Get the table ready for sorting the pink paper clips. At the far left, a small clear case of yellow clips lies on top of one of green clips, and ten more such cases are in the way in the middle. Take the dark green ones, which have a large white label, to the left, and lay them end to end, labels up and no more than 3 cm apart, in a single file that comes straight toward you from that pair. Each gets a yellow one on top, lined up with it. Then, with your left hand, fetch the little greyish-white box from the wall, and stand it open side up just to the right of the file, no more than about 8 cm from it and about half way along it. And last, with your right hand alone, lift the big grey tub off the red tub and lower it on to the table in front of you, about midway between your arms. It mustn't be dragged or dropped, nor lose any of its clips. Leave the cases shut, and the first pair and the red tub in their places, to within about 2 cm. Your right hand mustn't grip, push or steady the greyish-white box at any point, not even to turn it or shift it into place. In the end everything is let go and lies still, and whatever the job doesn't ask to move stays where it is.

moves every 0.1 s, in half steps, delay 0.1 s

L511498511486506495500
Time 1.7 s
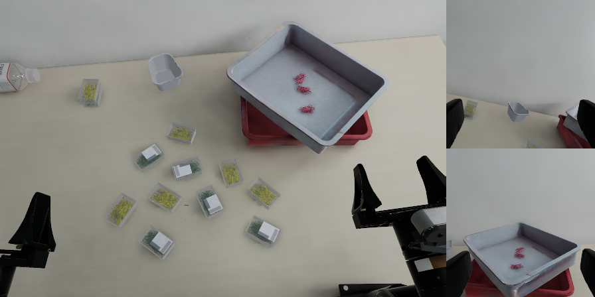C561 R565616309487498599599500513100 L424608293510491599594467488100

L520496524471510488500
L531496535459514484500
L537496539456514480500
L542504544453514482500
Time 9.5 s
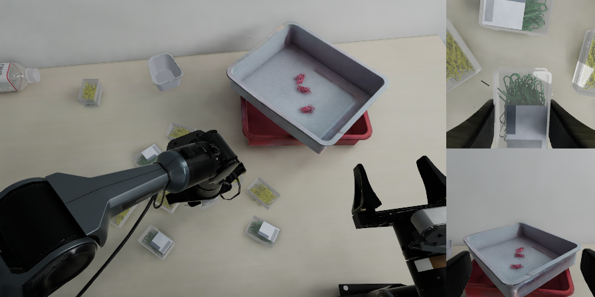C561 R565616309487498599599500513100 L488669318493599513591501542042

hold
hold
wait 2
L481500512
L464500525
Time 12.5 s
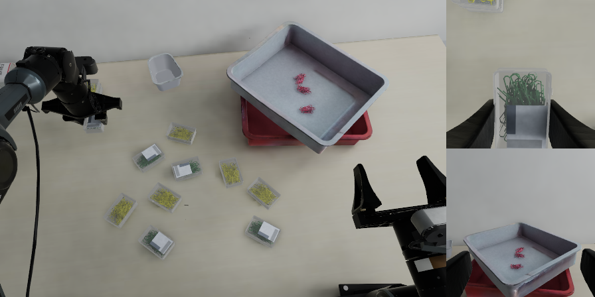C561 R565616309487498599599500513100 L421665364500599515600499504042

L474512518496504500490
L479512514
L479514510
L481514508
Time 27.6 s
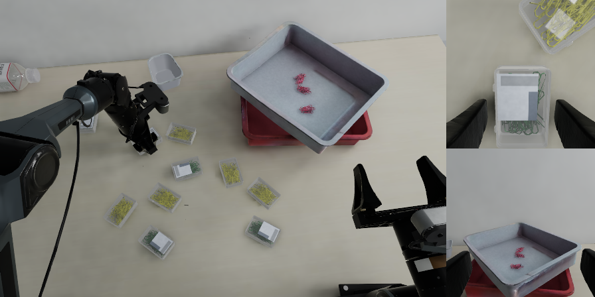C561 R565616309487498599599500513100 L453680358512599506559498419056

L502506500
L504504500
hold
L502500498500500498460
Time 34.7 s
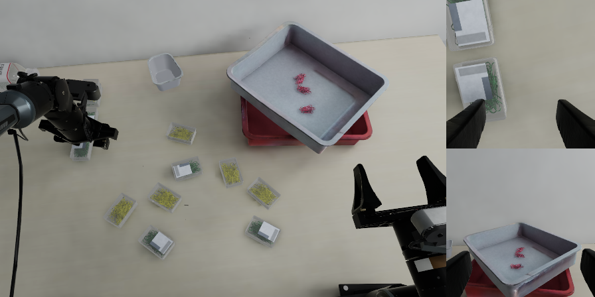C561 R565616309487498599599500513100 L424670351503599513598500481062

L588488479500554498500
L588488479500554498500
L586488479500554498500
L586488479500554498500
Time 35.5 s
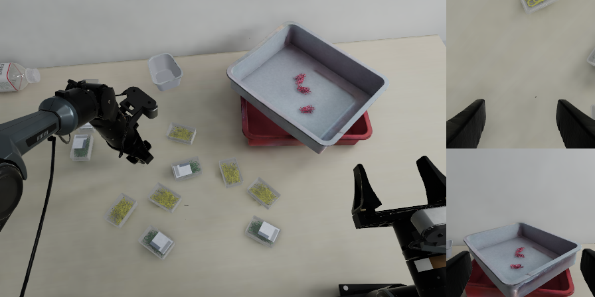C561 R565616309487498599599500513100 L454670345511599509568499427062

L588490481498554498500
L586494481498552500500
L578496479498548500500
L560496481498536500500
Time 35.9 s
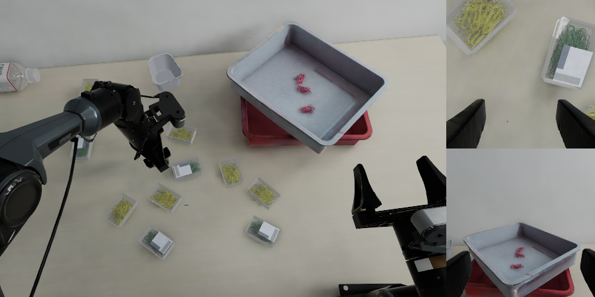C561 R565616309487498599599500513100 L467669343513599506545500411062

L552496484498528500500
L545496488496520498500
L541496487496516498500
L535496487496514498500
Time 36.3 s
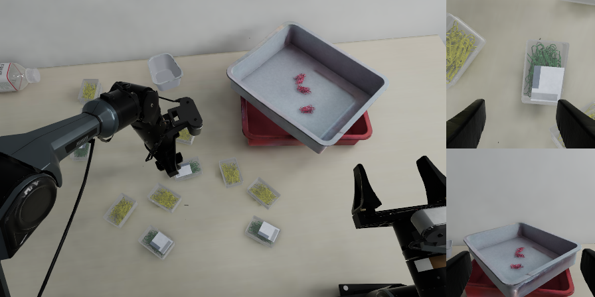C561 R565616309487498599599500513100 L474669341514599504534499406062

L531496489498510500500
L529496488498510500500
L527496490498510500500
L525496490498510500500
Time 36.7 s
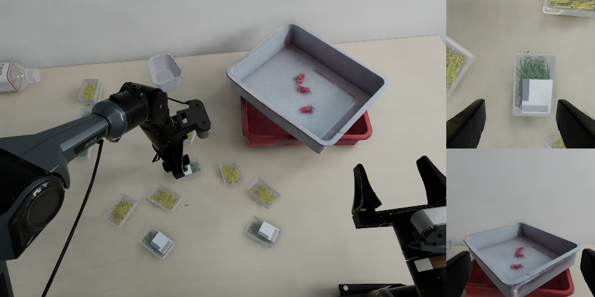C561 R565616309487498599599500513100 L478669340514599504530499405062

L525496490498508500500
L519496492498506500500
L513494493
L509496493
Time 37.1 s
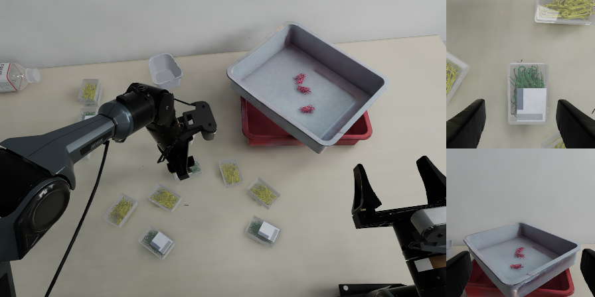C561 R565616309487498599599500513100 L480669340514599503528499404062

L506496495
L506496495
L506496495
L506496495
L504496496
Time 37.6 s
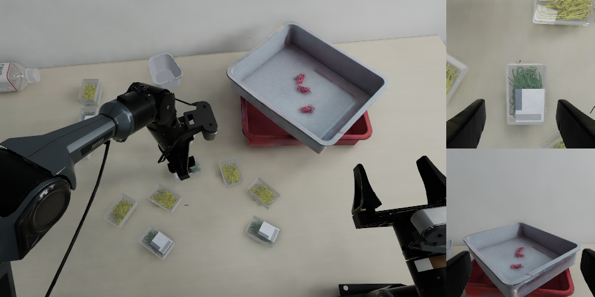C561 R565616309487498599599500513100 L481669339514599503527499404062

L502498498
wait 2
L502522496500498500500
L501544494500494500500
L501558494
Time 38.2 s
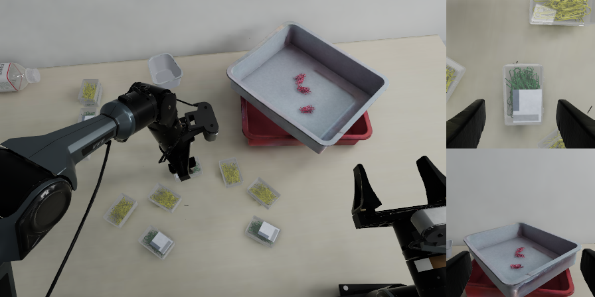C561 R565616309487498599599500513100 L481671338514599502527498404062

L498562496
L500546500
L500530502
L500518502
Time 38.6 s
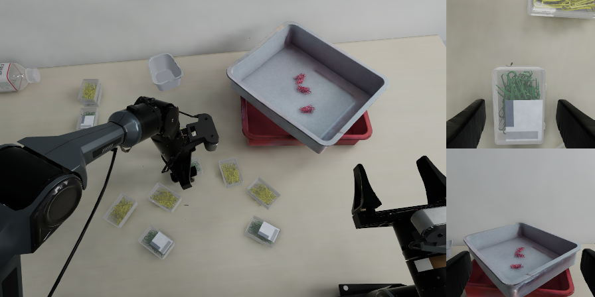C561 R565616309487498599599500513100 L481679338514599501528497404062

L500512500
L500508500500498498493
L498508500500498498493
L498506500
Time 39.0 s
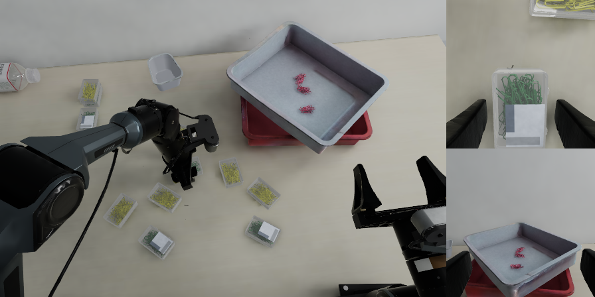C561 R565616309487498599599500513100 L481679338514599501529497404056

L496506500
L496504502
L496504502
L498502502500500500460
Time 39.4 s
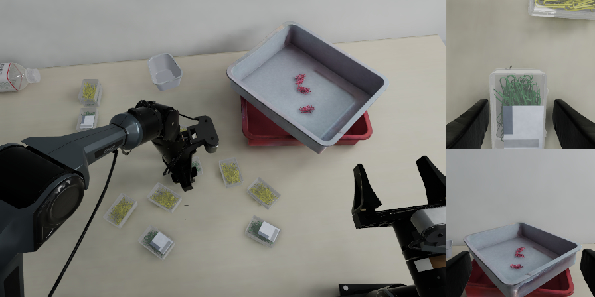C561 R565616309487498599599500513100 L481680337515599502529497404056

L498500500500500500460
L500500500500500500460
L500500500500500500460
L500500500500500500460
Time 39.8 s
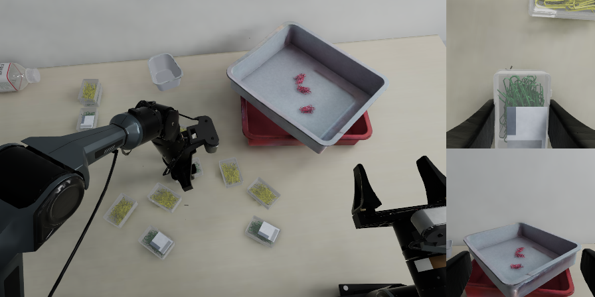C561 R565616309487498599599500513100 L481680337515599502529498404042

L500480500
L500462500
L488436499
L478414500
L480428504
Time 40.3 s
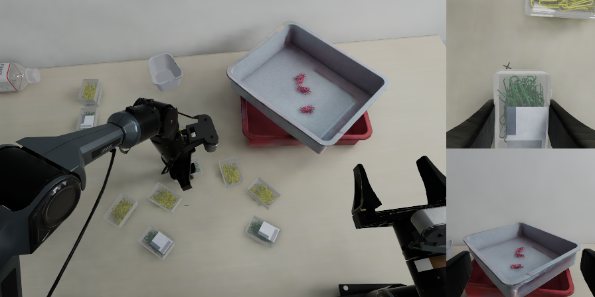C561 R565616309487498599599500513100 L480675337515599501529496404042

L485452507
L494476505
L498482504
L498482506
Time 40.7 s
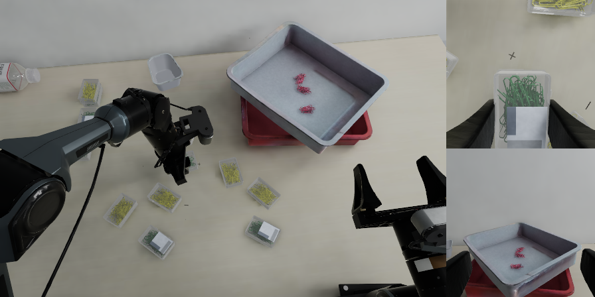C561 R565616309487498599599500513100 L479671337515599501529497404042

L498482506
L498484506
L498490504
L498496502
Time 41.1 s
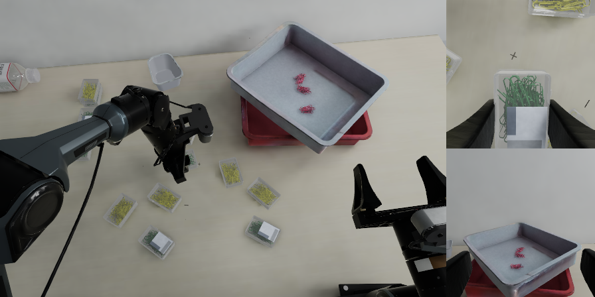C561 R565616309487498599599500513100 L478669337515599502529497404042

hold
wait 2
L478500498500494500490
L456500496500486500490
L436502495500472502490
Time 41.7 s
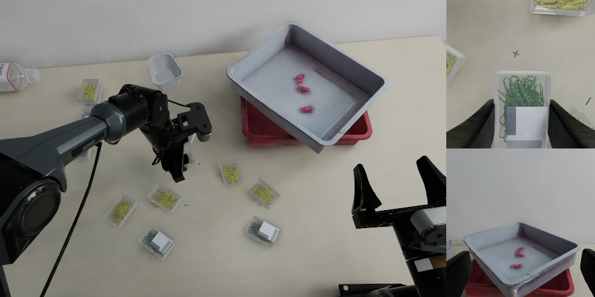C561 R565616309487498599599500513100 L476668337515599502531497405042

L430504494500460500490
L432504496500450500490
L434504498502448500490
L434506498502446500490
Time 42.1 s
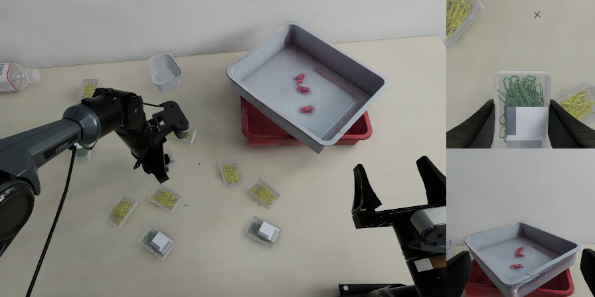C561 R565616309487498599599500513100 L463668336513599504552497415042

L432506496502448500490
L432506496502446498490
L432504496502448498490
L432504498502446500490
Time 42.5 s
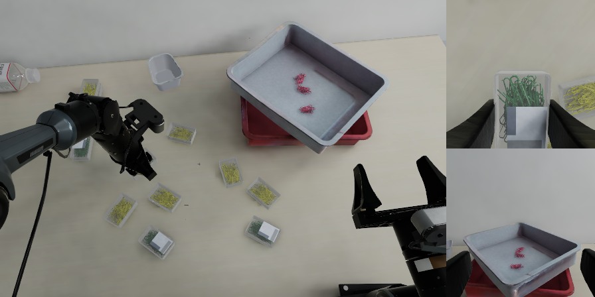C561 R565616309487498599599500513100 L451668336511599508574497433042

L432504498502448500490
L432504496502446500490
L432506496502448500490
L432506496502448500490
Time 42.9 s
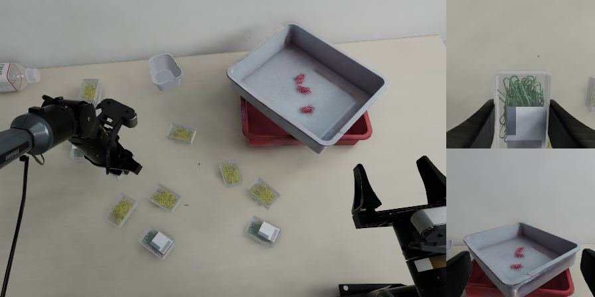C561 R565616309487498599599500513100 L439668335507599511590498457042

L434506496502448500490
L432504496502446500490
L432504496502446498490
L428510494502454498490
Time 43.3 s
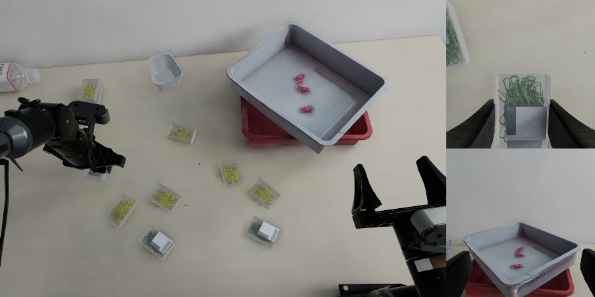C561 R565616309487498599599500513100 L427668334503599512599499484042

L426514494502462500490
L446512495502476500490
L460524499502486500490
L468534499502494500490
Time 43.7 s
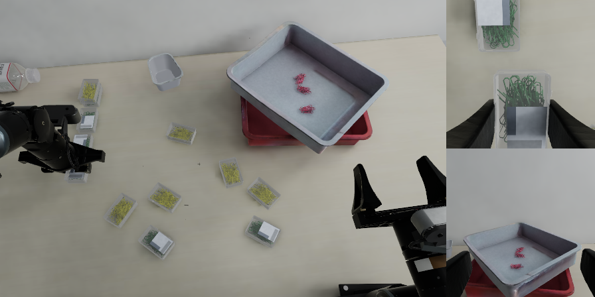C561 R565616309487498599599500513100 L416669333501599513600499501042

L472540498
L476540496
L486540495
L496536498
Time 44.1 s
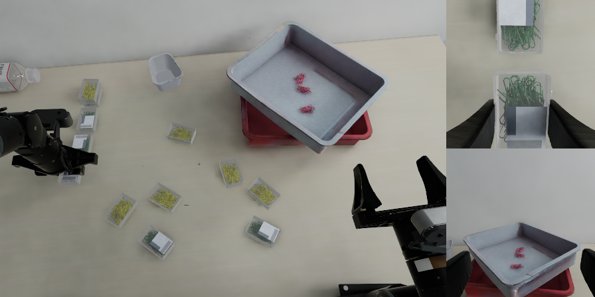C561 R565616309487498599599500513100 L412673333500599515600500501042

L500536496
L502534496
L502534496
L502534496
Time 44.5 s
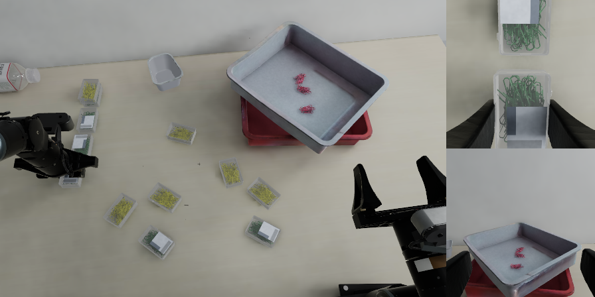C561 R565616309487498599599500513100 L412676333500599515600500501042

L502530496
L502524496498498498522
L502520496498498498522
L502518494498498498518
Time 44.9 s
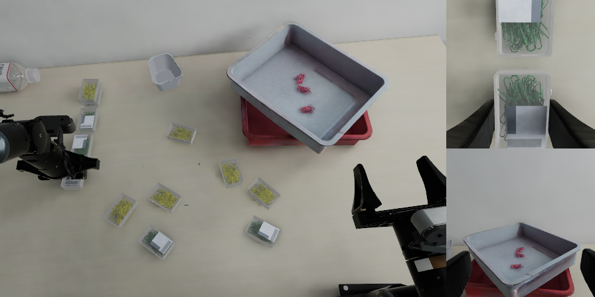C561 R565616309487498599599500513100 L412678334500599514600500501060

L502516494
L504516494
L504516494
L504514494
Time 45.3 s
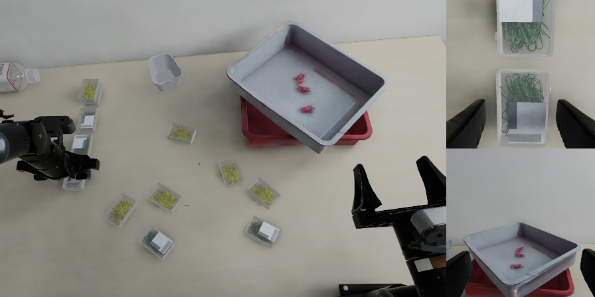C561 R565616309487498599599501513100 L412679333501599514600499501062

L502508496
L502504498
hold
hold
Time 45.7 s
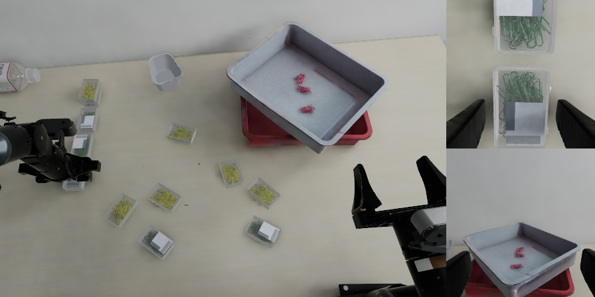C561 R565616309487498599599501513100 L412680333501599514600499502062

hold
L500476500
L500452500
L521436494500504500500
L541426489500508500500
L565444485502520500500
L580460481502530500500
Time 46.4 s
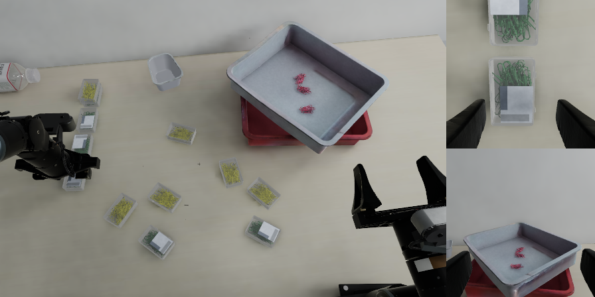C561 R565616309487498599599501513100 L417671331502599514600498498062

L584476477500540502500
L585486471500548502500
L585490471500552500500
L585490471500552500500
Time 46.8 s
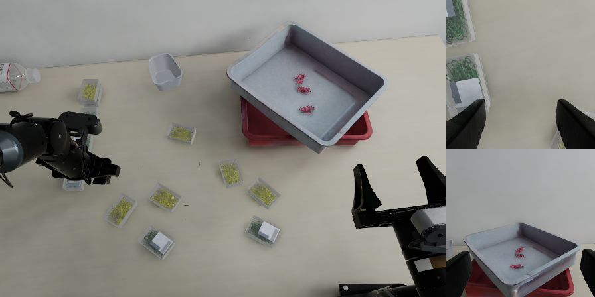C561 R565616309487498599599501513100 L431669328504599513597499474062

L584490475502552500500
L584490477502552500500
L584490477502554500500
L584490477502554498500
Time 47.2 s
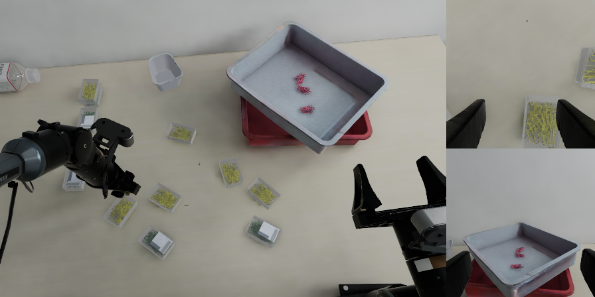C561 R565616309487498599599501513100 L445669324508599510585499448062

L586490475502554498500
L586490475502554500500
L586490475500554500500
L586490477500552500500
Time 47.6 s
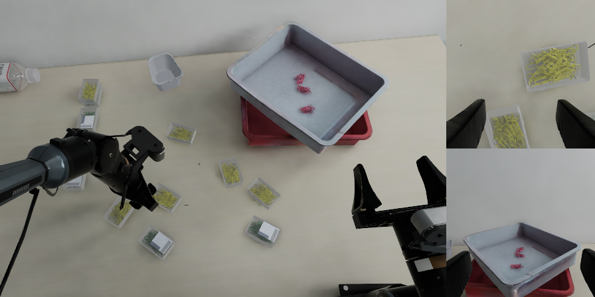C561 R565616309487498599599501513100 L460669320512599509566499425062

L584494475498552500500
L585496473498552500500
L585496471498554500500
L585496471498554500500
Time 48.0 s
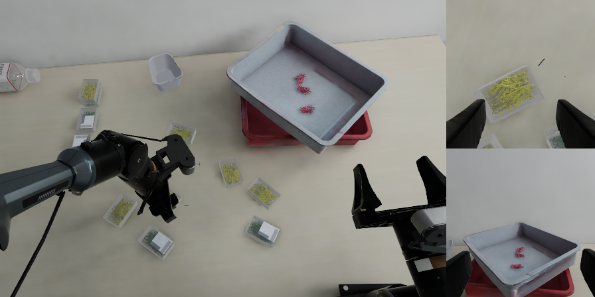C561 R565616309487498599599501513100 L474669316514599505543499409062

L585496471500554502505
L585496471500554502505
L585496471498554502500
L583496471498554502500
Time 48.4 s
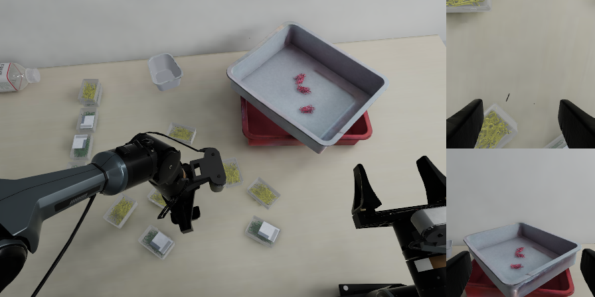C561 R565616309487498599599501513100 L488669312515599501514499401066

L583496471498554500500
L583494469498554500500
L583494469498554500500
L583494467498554502500
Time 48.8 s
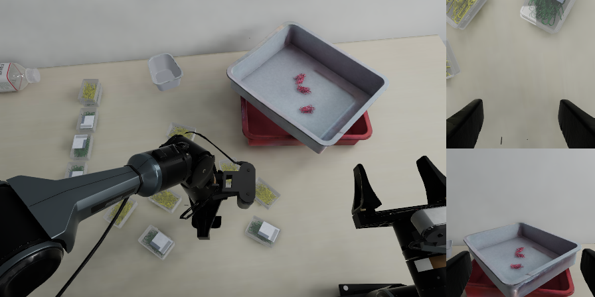C561 R565616309487498599599501513100 L502669307515599497485499401066

L579496469498552502500
L573496470498546502500
L554494474498534502500
L546494478498524502500
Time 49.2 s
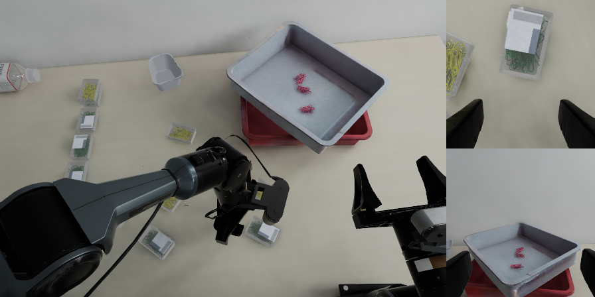C561 R565616309487498599599501513100 L514669303514599493461499408066

L538494481498516502500
L536494483498512502500
L529494484500510502500
L523494484500508502500
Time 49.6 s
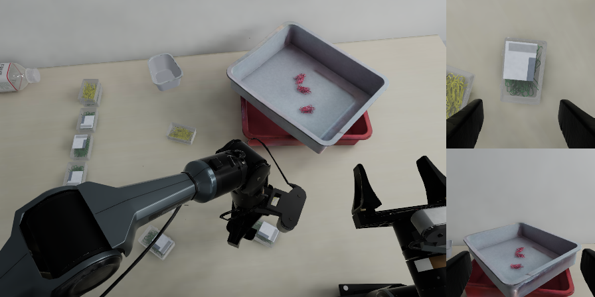C561 R565616309487498599599501513100 L520670301513599492455498411066

L519494488500506502500
L517494489500506502500
L517494489
L517494489500506502500
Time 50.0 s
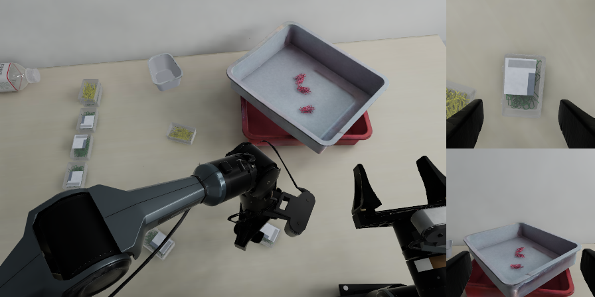C561 R565616309487498599599501513100 L523670300513599491453499412066

L511494491
L506494495
L502494494
L500494496
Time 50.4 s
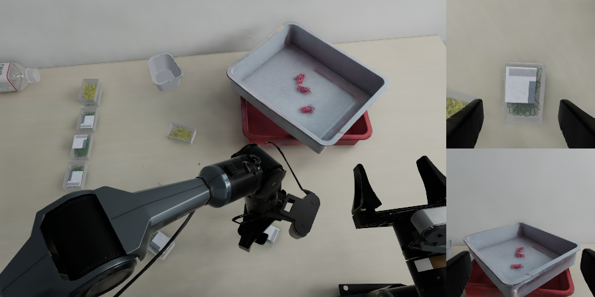C561 R565616309487498599599501513100 L525670299513599491452498412066

L500494496
L501494494
L500494496
L500496498
